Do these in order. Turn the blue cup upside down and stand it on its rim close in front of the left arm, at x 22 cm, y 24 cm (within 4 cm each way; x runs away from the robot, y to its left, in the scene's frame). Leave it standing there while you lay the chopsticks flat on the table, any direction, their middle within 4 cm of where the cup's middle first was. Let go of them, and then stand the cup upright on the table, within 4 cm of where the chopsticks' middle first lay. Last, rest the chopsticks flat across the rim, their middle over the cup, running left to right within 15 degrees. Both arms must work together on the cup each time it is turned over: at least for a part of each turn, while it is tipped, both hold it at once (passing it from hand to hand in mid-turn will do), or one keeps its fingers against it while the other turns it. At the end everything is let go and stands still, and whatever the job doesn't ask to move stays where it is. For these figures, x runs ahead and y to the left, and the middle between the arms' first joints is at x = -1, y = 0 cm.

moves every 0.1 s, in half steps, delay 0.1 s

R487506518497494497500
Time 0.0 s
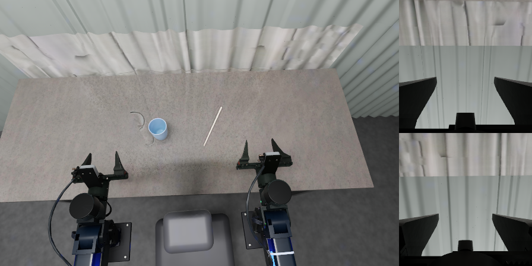C569 R550670311495506600400499495084 L421674302492512599400500492084

R475514537493486496500
R457514542494484495500
R444510539498482496500
R442512532501484496500
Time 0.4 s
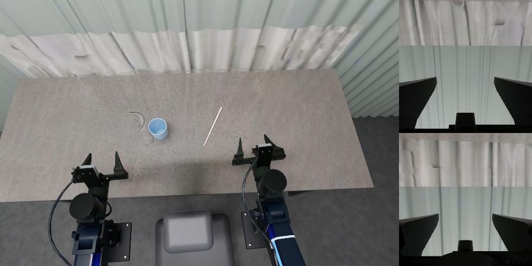C569 R544676317486515598401500486084 L421674302492512599400500492084

R445512529501486496500
R442514526500484497500
R442516523498484496500
R440518522498486496500
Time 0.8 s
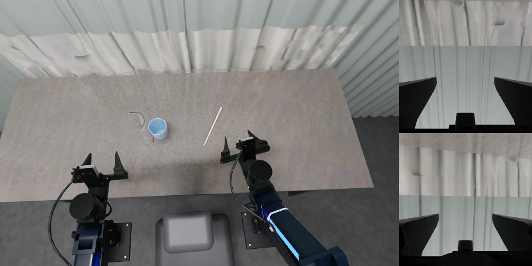C569 R532683322475522594403503474084 L421674302492511599400500492084

R439520521496486496500
R440524519496486496500
R440526519496484496500
R440530516494484498500
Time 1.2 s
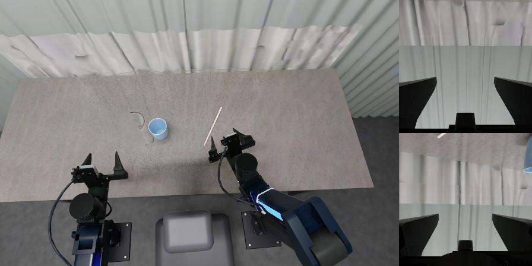C569 R520689325466528590407505464084 L421674302492511599400500492084

R437528517494484498500
R436530513493484496500
R436532513493482496500
R436536513491482495500
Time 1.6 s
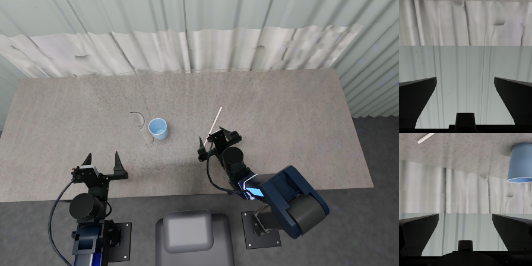C569 R509695328459534585411506454084 L421674302492511599400500492084

R434538511491482495500
R435540510491482495500
R438544507488482495500
R438542507488482495500
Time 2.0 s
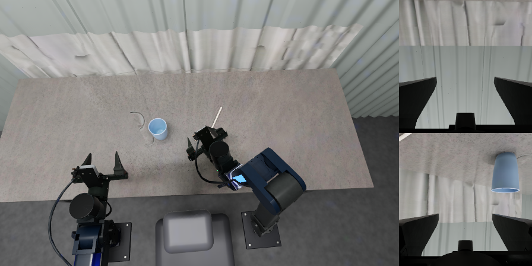C569 R496702331451539578417506445084 L421674302492511599400500492084

R437544505487482494500
R437546505488482492500
R438548507488482492500
R442548505487482494500
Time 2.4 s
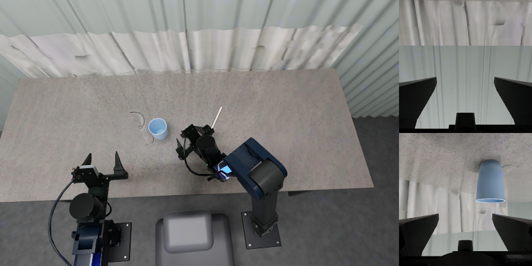C569 R484709333444546569424505436084 L421674302492511599400500492084

R444546504487480494500
R451542502487480494500
R456538501488480492500
R466534499490484494500
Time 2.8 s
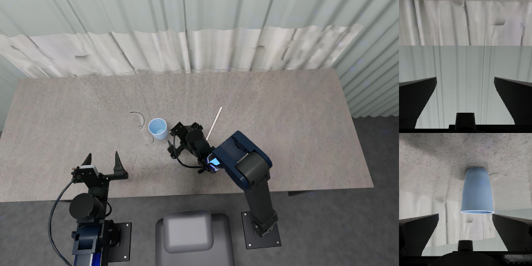C569 R474716335439552559432502427084 L421674302492511599400500492084

R472530499490486494500
R479526497493492496500
R481524497496496499500
R484522497
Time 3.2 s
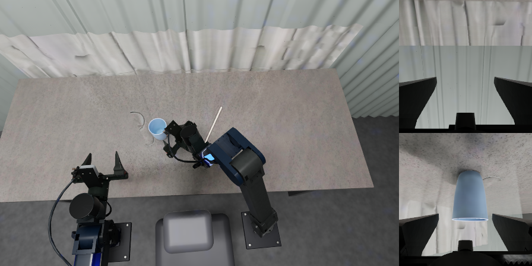C569 R469720336436556553437501423084 L421674302492511599400500492084

R486516501
R488512505
R489514506
R490516505
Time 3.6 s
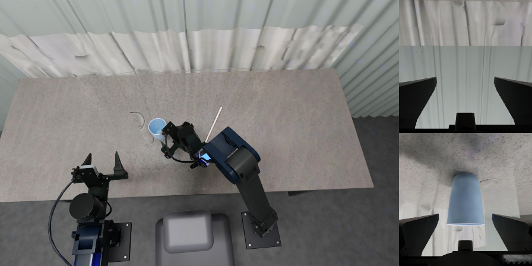C569 R466722336436556552438501422084 L421674302492511599400500492084

R490516505
R495512503
R499508501
R501506501
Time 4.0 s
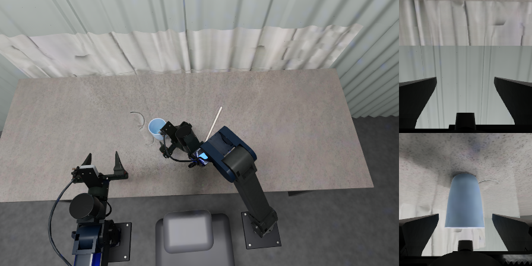C569 R464723337435556552438501422084 L421674302492511599400500492084

R501506501
R500504500
hold
hold
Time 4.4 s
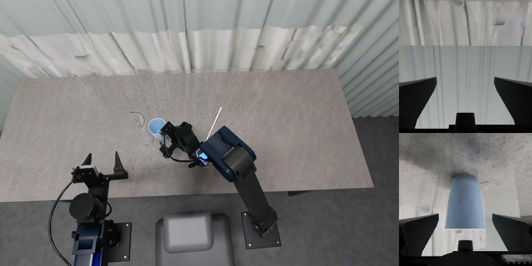C569 R464724337436556552437500422084 L421674302492511599400500492084

hold
R482514514
R466526529
R458536532
R458540532
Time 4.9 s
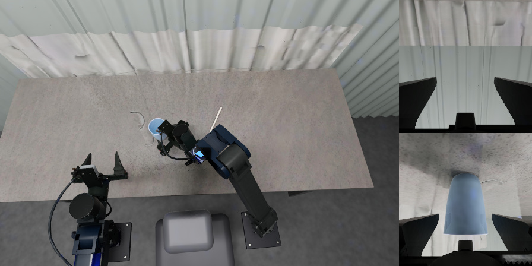C569 R460727341435555552437500422084 L421674302492511599400500492084

R465538528
R473534522
R481524515
R485518508
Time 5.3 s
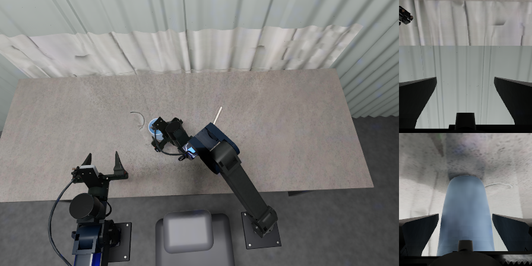C569 R453733347435556552437500422084 L421674302492511599400500492084

R493512502497500497471
R500508497497500497471
R503506497499500499483
R503506497499500499483
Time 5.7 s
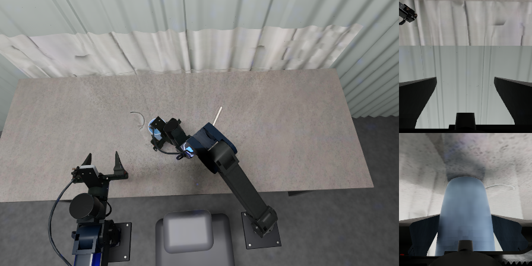C569 R451734347436556552437500422073 L421674302492511599400500492084

R503506497499500499483
R504486496492502503490 L504502517495504485500
R507468495485504511490 L508506531487508470500
R509452492474506520490 L518498537488510460500
R508440494471508530490 L528480538495510458500
R511442491468510533490 L533484535496510456500
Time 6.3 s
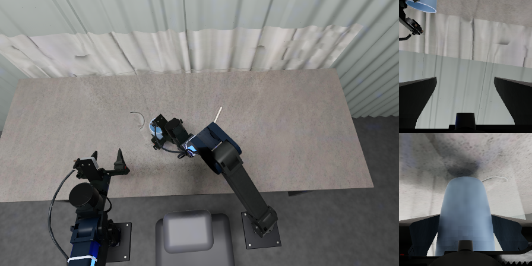C569 R453731346434558549435491424073 L422679305498524597401514495084

R511446488468510533490 L537490530493510457500
R512446487468508533490 L538492526493510457500
R515442489467508535490 L540492524490510457500
R515440489467508535490 L541494523490510457500
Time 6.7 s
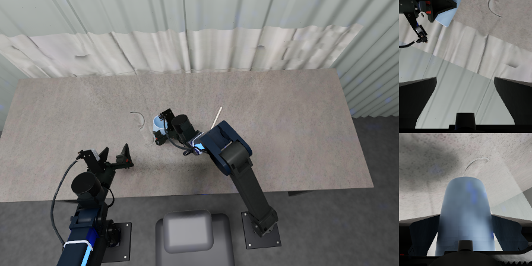C569 R457721344427554542434460436073 L429682310512532594409542498084

R513440488470510534490 L541494523490510457500
R513442485470510534490 L542494521490510457500
R516442485470508534490 L542492521490510457500
R518442486470508534490 L542494521490510457500
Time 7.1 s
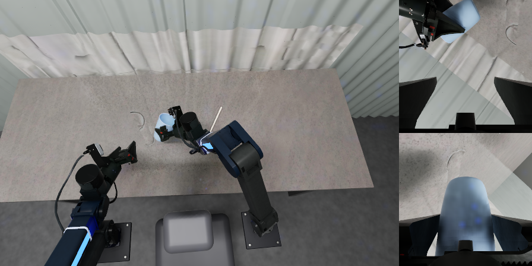C569 R460713341420547537440436452073 L437685312527537589423564496084

R518440486470508534490 L542494521490510457500
R516442485470508534490 L542494521490510457500
R516442485470508534490 L542492521493510457500
R512448487471510533490 L539492519492510458500
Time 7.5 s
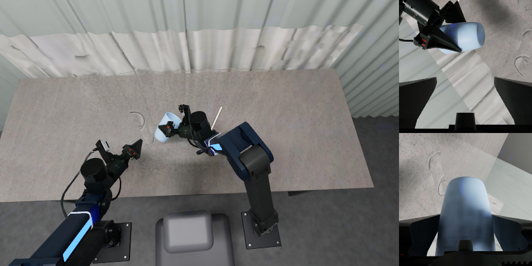C569 R465705338414539534452417473073 L444689314542538583443582491084

R511452488471510533490 L535490518492510458500
R506458490472508534490 L529490515490510457500
R507460493471508536490 L525486517490510457500
R504464493471508536490 L519484517490510457500
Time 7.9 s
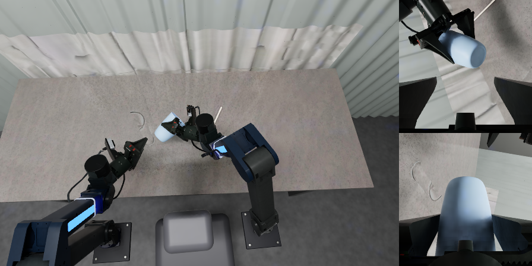C569 R467700336410529534468406494073 L450691315556533576466593485084

R504470493471510533490 L518484516490510457500
R502474491469510532490 L515486513490510457500
R501474493471510533490 L515486513489510458500
R498476493478508525490 L514486515494508468500
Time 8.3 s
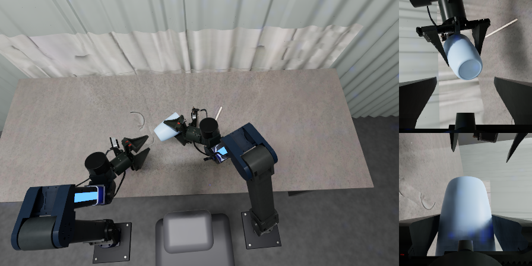C569 R468696335409519536485402513073 L453691316566525571488597477084

R495478493486506519490 L514488515497504479500
R496482496494502510490 L508488512502502491500
R497486500500500506490 L505490510
R499492501 L502492510
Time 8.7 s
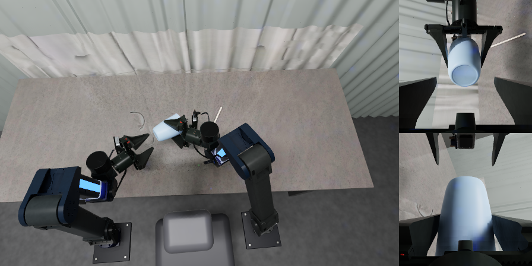C569 R467694333408513537498404526073 L455690317572518567502596472084

R499492501 L501494508
R499492501 L501494508
R500490500 L501494508
R500492500 L500496506
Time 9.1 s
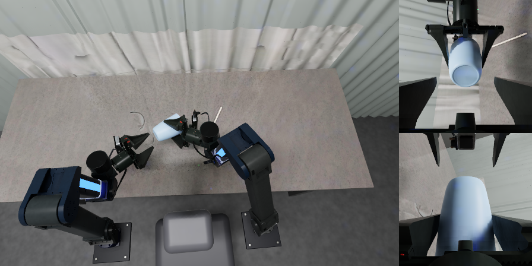C569 R467694333408512537498404526073 L456690318572518567502596473084

R500494500
R500494500
R500496500
hold
